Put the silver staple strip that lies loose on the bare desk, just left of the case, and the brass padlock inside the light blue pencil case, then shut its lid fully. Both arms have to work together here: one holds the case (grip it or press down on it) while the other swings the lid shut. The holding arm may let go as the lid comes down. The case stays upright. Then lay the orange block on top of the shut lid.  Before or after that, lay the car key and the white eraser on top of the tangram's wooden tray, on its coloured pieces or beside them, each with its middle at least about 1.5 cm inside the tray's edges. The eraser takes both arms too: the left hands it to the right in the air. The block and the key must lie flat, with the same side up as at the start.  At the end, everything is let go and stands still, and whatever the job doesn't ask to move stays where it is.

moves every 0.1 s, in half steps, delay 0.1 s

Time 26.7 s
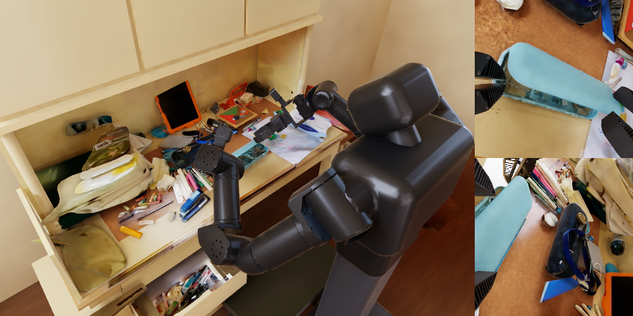C541 R522713519419556482508541591084e638687492 L499722485527577557591499458007e507690375

R514512487 L451420426508456503522
R515514489e524502500 L442426419508452503508
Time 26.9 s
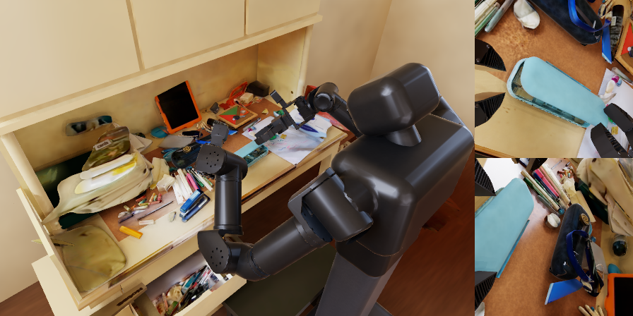C541 R523714517419556482508542591084e640688491 L495715478518576562596500471029e507691371

R512512492e522500501 L425444417508450503500
R508512494 L411462419506448504500
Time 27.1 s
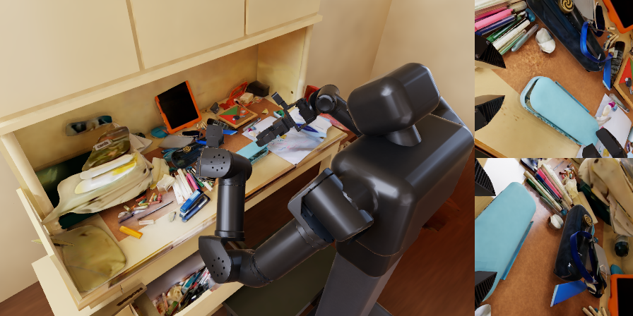C541 R524715516419556482508542590084e642689491 L488708470506575566599502489033e509692367

R504508494 L408484423505448502500e574554528
R504506498 L399494416506440499500e576550532
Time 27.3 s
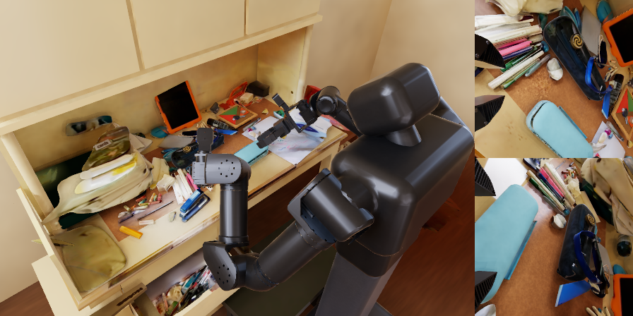C541 R525717516419556482508542590084e643689491 L480705463495574567600504504033e513695366

R513482505 L380500403506432499500e569540531
R521460508503498501500 L380506403506434499500e554528533
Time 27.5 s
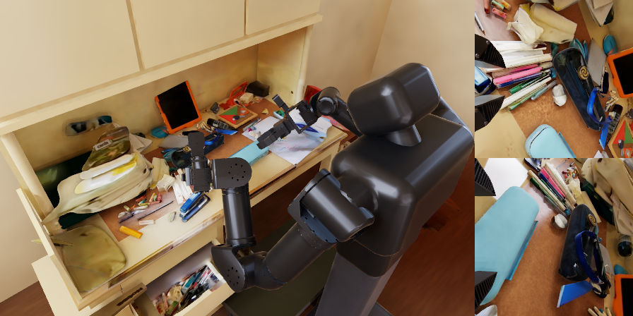C541 R525717515419556482508542590084e643689490 L473704458485573567598504517033e518699368

R541436519512498501500 L393506419506444499500
R558426522521496502500 L396502426507448501500
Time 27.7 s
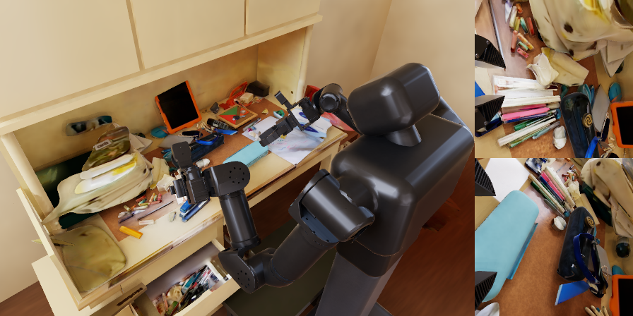C541 R528712516419556482507541591084e645688492 L457706445466571561589503546033e524702373

R576434527525496502500 L396500426507448501500
R585452523524496500500 L396502426507448501500
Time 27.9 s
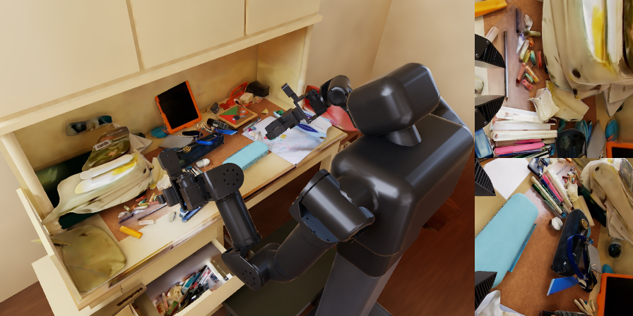C541 R534705519419557485506533594084e651686494 L447707437454570555579503562033e527703377

R594470523522496501500e609458508 L399516431507448501500e528490582
R596478523522494501500e617452498 L405532435507448501500e527488580
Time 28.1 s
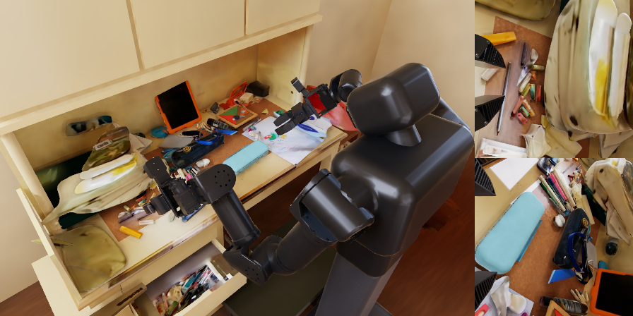C541 R543700521419558489504525597084e660682495 L436708429444569545565503576033e529702383

R602488527523496498500 L433548453509456500500
R598486522524496500500 L451550465507464501500
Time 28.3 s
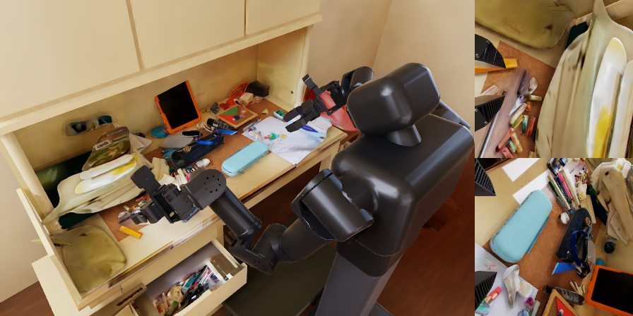C541 R553698524419558492502518598084e672677494 L427713423436568536550502586033e531701389

R593488522522496499500 L474538477503482501500
R588490520520496500500 L487522486
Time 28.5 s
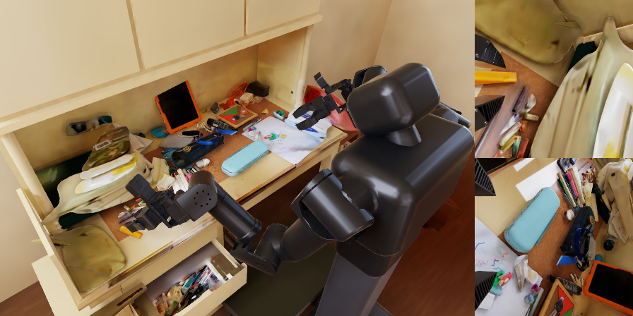C541 R563697526419558495501509600084e683672491 L423718420432567530541501591033e532702389

R566492514515498500500 L492508497
R544498509510500498500
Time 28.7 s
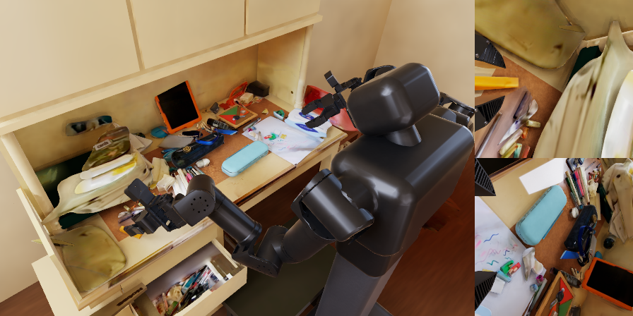C541 R571695529419558498500503600084e691668488 L422720419432567529540501592033e533702388

R519498503 L497494503
R506498499 L497494503
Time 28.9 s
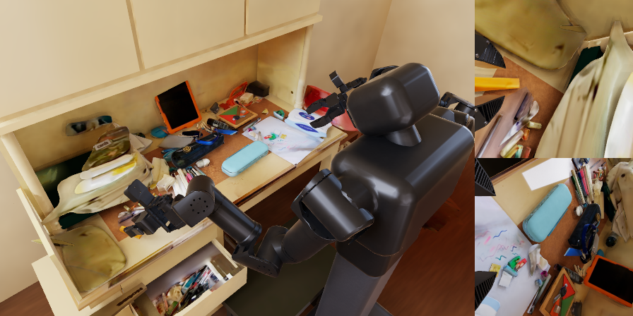C541 R575695529419559500500500600084e694667486 L422721419432567529540501592033e533702388

L497494503
L498494501
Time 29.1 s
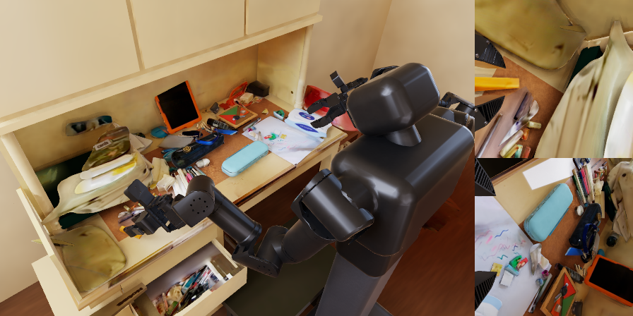C541 R575695529419559500500500600084e694667486 L422720419432567529540501592033e533702388

L498496501
hold
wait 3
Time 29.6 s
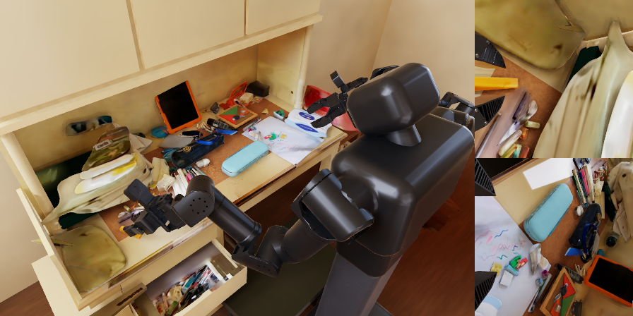C541 R575695529419559500500499600084e694667486 L421720419432567529540500592033e533702388

L492516506502498499500
L482532513
L484540509499496498500
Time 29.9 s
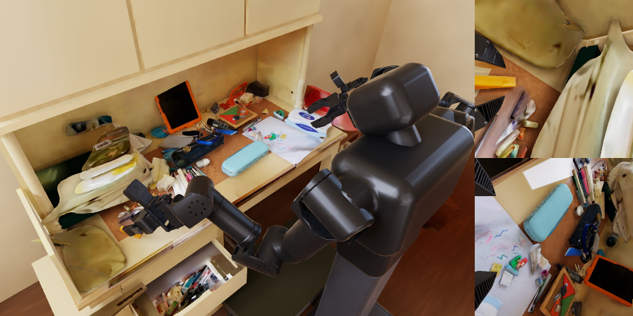C541 R575695529419559500500499600084e694667486 L420721420431567530539500592033e533702388

L489536505
L493526503
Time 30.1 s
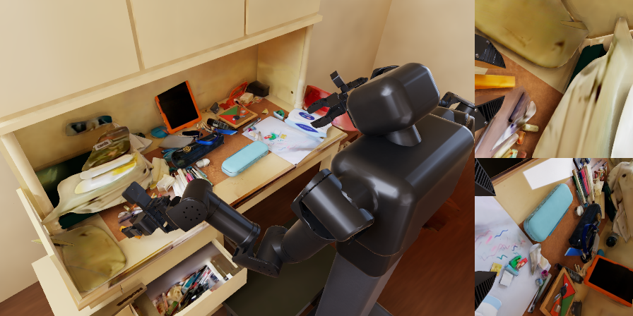C541 R575695529419559500500499600084e694667486 L418725421431567529538500592033e532702388

L496524500
L500514500500500500475
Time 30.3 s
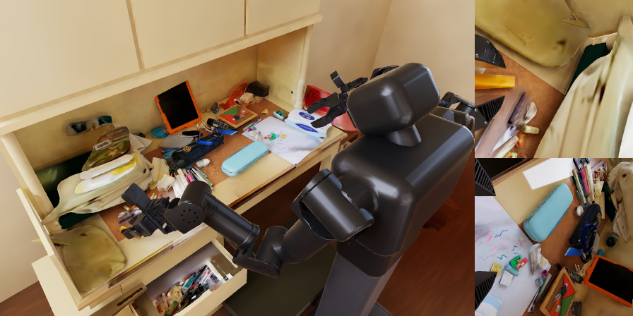C541 R575695529419559500500499600084e694667486 L417727422431567528538500593033e533702387

L502508499500500500475e500504489
L501504497500500500481
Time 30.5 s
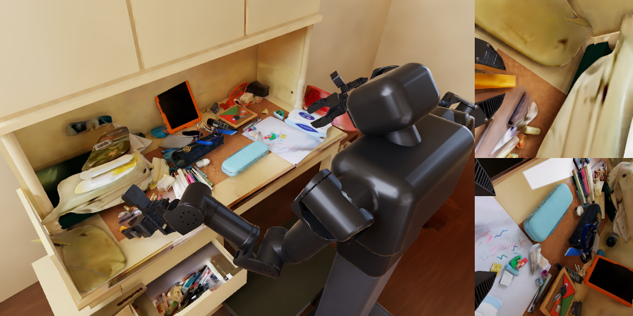C541 R575695529419559500500499600084e694667486 L417728422431567529538499593023e533703387

L499502494497500499491
L501502497497500499491
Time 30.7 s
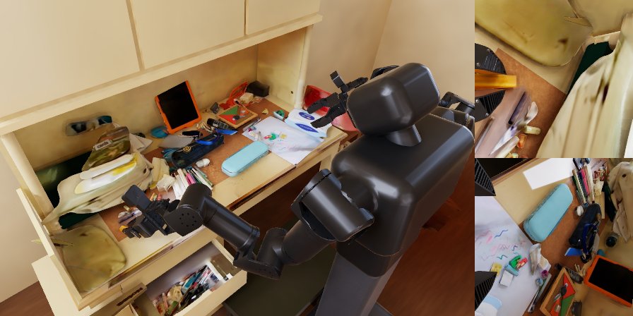C541 R575695529419559500500499600084e694667486 L417728422431567529538499593018e533703386

L501502497500500500491
hold
